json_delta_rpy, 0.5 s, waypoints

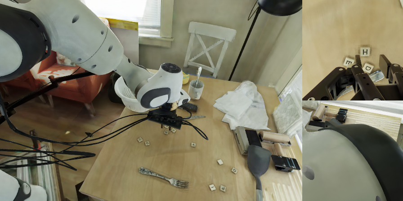R 616 13 55, 3 2 -100, -62 78 0, 35. Camera 319 -344 683, 37 62 -70, 85 -52 -1

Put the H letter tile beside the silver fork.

{"arm": {"position": {"x": -3.5, "y": -1.7, "z": 8.3}, "rotation": {"roll": -0.8, "pitch": 1.8, "yaw": 0.0}}}
